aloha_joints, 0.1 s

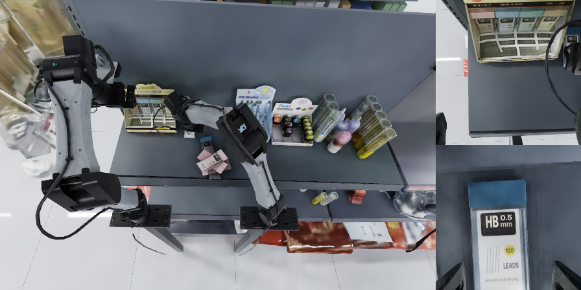R joints 45 124 91 -38 18 45, 376 77 33, 44 1 -90, -4 -100 -3, 66. L joints 13 77 97 -84 6 11, 275 275 300, 45 -1 -89, 1 -100 2, 98. Camera -181 -26 844, 50 -1 -87, 2 -100 3
[0.221, 1.349, 1.699, -1.467, 0.107, 0.185, 1.00, 0.792, 2.165, 1.589, -0.656, 0.310, 0.784, 0.67]

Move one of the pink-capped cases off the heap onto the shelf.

[0.221, 1.349, 1.699, -1.467, 0.107, 0.185, 1.00, 0.837, 1.969, 1.455, -0.768, 0.331, 1.099, 0.73]
